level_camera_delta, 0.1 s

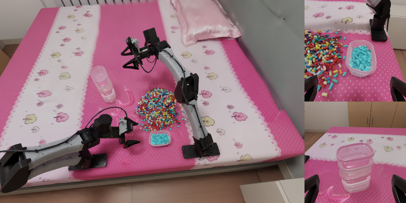R -160 550 614, -95 22 -21, -22 1 98, 97. L -94 733 272, 91 40 13, 16 -3 -99, 97. Camera 919, -1 85 53, 100 2 0

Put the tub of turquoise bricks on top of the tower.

R501499501500500501501 L509496491503509495501
